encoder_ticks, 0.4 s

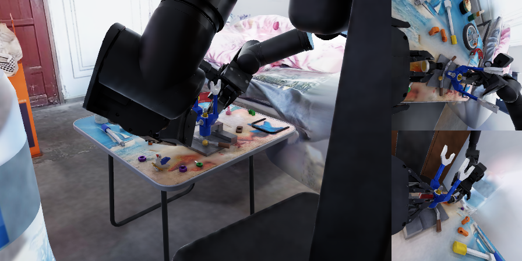R joints -31 -20 54 -53 -28 26 79, 351 -27 80, -40 84 -36, 70 3 -72, 16. L joints 8 43 -34 -100 15 15 -31, 337 105 48, 32 -73 -60, -90 -44 6, 32. Camera -349 657 461, 69 -61 -40, -66 -75 0
1699,1826,2665,1444,1725,2346,2945,16,2136,2532,1661,912,2223,2218,1699,32

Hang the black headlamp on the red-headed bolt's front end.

1699,1826,2665,1444,1725,2346,2945,0,2094,2525,1635,983,2199,2128,1624,0
